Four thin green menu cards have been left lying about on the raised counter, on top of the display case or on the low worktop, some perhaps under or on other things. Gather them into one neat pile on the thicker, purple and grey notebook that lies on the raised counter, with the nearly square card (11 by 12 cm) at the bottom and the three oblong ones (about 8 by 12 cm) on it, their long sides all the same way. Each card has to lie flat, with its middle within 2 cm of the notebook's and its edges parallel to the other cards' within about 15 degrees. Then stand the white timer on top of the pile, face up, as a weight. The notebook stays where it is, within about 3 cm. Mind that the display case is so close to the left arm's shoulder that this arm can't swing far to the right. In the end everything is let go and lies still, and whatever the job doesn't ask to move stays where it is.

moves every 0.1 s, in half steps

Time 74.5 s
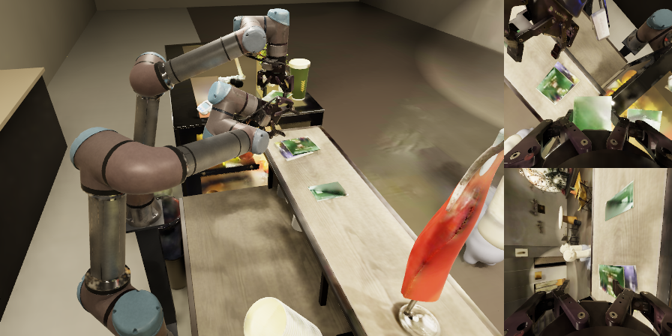C536 R539648523582550528452587487087 L523643566500600500412500547081

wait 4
L477472513500508500490
L457446528500514500490
L435420543500520500490
R498504501 L421400551502524499490
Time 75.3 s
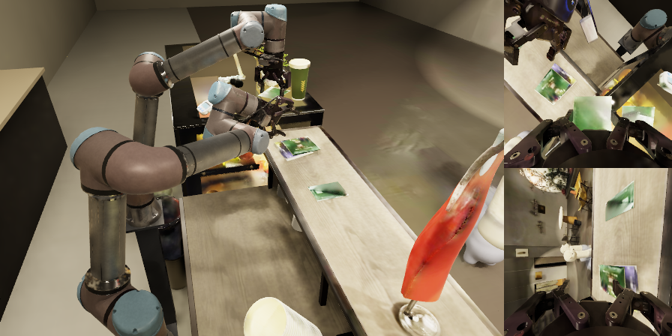C536 R539647523582550528452587487087 L519638569500600500414500551081

R498504501 L413392556502526499490
L409388558502528499490
L430414545500522500490
L450440531500514500490
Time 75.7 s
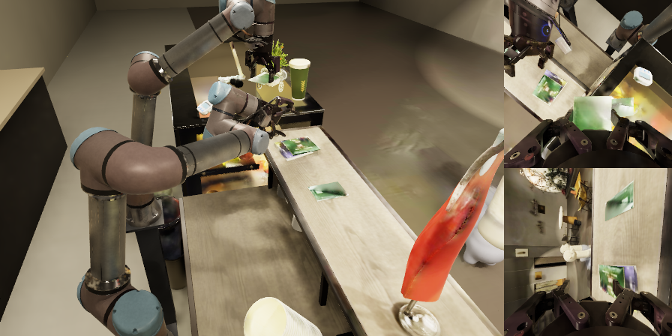C536 R539648523582550528452587487087 L509626575500600500420500560081

L473466517500508500490
L486484508
L495492504
L496496501
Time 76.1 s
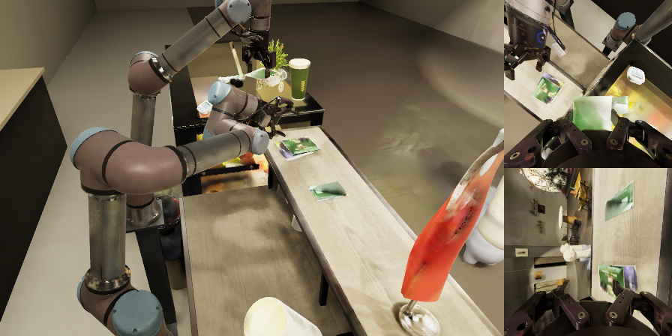C536 R539648523582550528452587487087 L507623577500600500422500562081

hold
hold
R503500501503502501500
R507502508506504504500
R516504517510506509500
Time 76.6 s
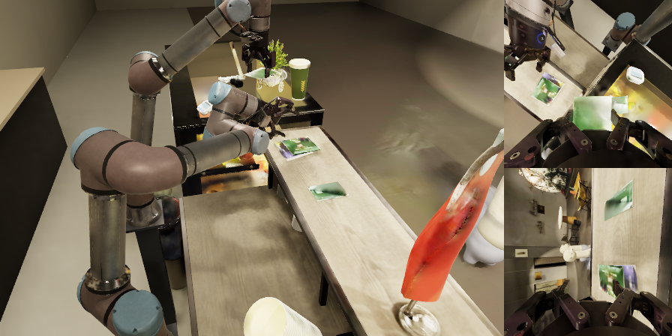C536 R539648524582550528451587488087 L507623577500600500422500562081

R526508528515510516500
R539512538522516523500
R548518545527522530500
R558522552534528536500
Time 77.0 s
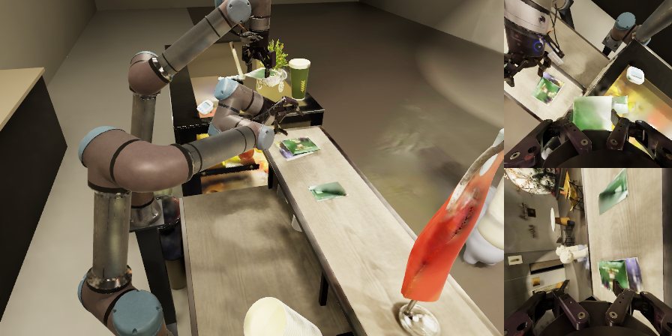C536 R543650528579555528444583498087 L507623577500600500422500562081

R563526556538534541500
R567532559541540544500
R571536560543546549500
R571542558544552551500
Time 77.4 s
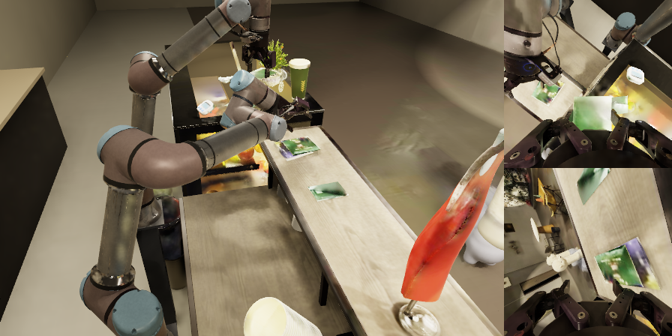C536 R551653535572564526431570521087 L507623577500600500422500562081

R571546554545556553500
R568548546544560556500
R565552539544564556500
R560552532541568555500
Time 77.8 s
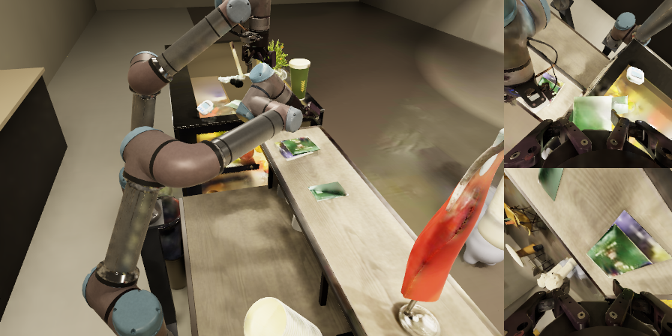C536 R559659541562575522426547549087 L507623577500600500422500562081

R555552525539570554500
R549552519536570552500
R541550512533568549500
R535548507529566546500
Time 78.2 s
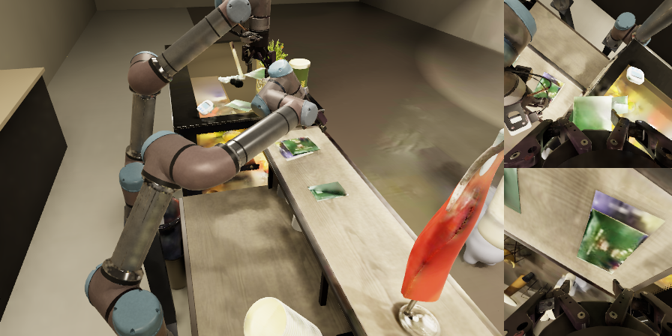C536 R565666544551584518437522574087 L507623577500600500422500562081

R529544502525562542500
R523540499521556537500
R518534497516550530500
R514526497512540525500
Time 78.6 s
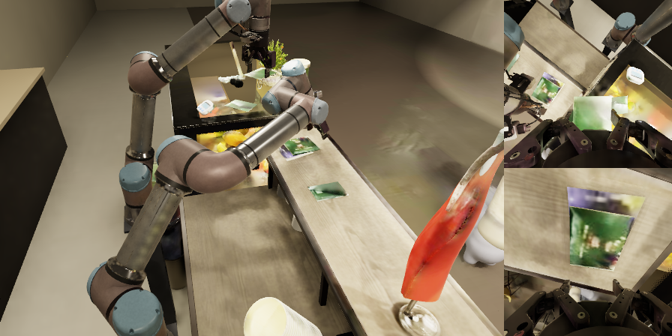C536 R568671545541590516455505589087 L507623577500600500422500562081

R509518496507530519500
R506512498504518511500
R503506497503510507500
R503504497501506504500
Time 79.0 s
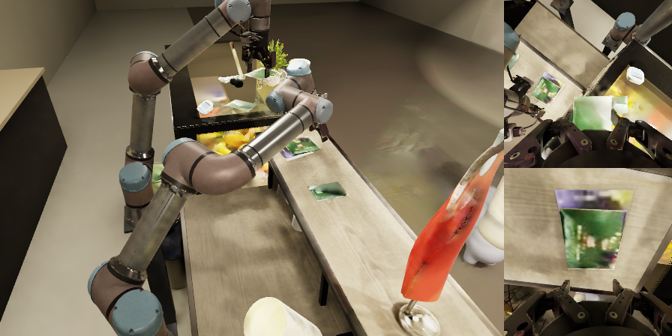C536 R568672544537592514463501593087 L507623577500600500422500562081

hold
hold
hold
hold
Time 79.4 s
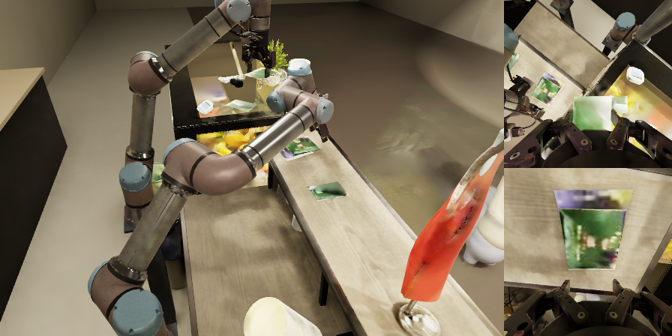C536 R569673544536592514464500593087 L507623577500600500422500562081

hold
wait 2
R498508501500498500463
R497518499500498500463
R496530500500498500463
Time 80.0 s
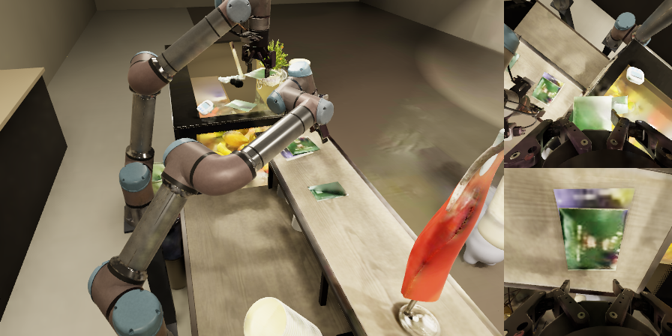C536 R569674544536592514464500593080 L507623577500600500422500562081

R496534500
R492526497501500497477
R488518496499500498493
R477508492
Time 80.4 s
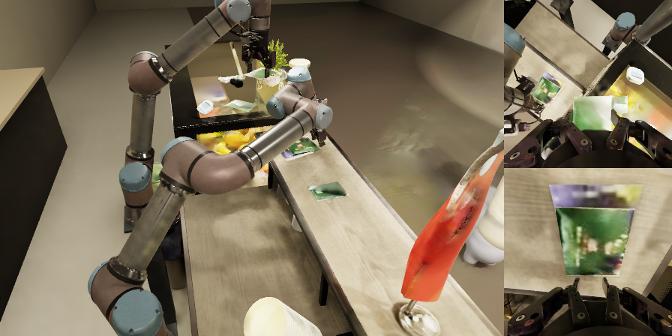C536 R568678544536592514464500593050 L507623577500600500422500562081

R468502489
R460498486
R462498487
R468496489
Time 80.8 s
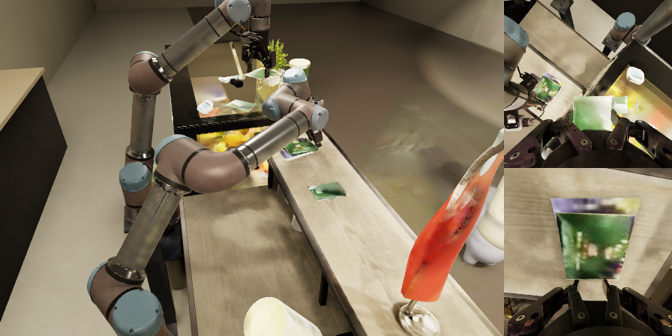C536 R564678542536592513464501593050 L507623577500600500422500562081

R473496491
R481496495
R486496497
R491496499
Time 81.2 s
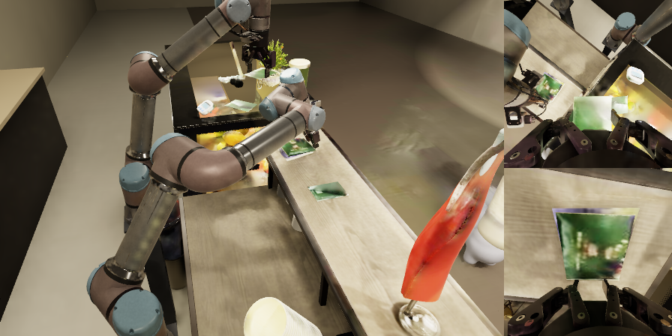C536 R562678541536592513464501593050 L507623577500600500422500562081

R496496500
R499484503
R503472503
R503458503502500499538
